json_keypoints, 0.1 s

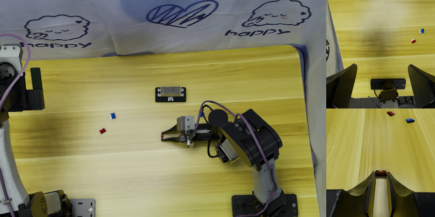R 222 -10 17, 0 99 -14, 100 0 0, 18. L 277 351 303, 47 -2 -88, -1 -100 2, 87. Camera -21 2 1338, 25 -1 -97, -2 -100 0
{"right": {"points": [222.3, -128.9, 33.6, 202.9, -10.1, 17.1, 240.8, -10.0, 17.1]}, "left": {"points": [220.5, 354.2, 408.9, 277.0, 297.9, 304.6, 277.8, 404.8, 302.1]}}

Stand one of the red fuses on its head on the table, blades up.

{"right": {"points": [221.8, -128.9, 34.2, 193.4, -10.3, 16.8, 249.8, -10.2, 16.8]}, "left": {"points": [220.3, 354.2, 409.0, 276.9, 297.8, 304.7, 277.7, 404.8, 302.2]}}
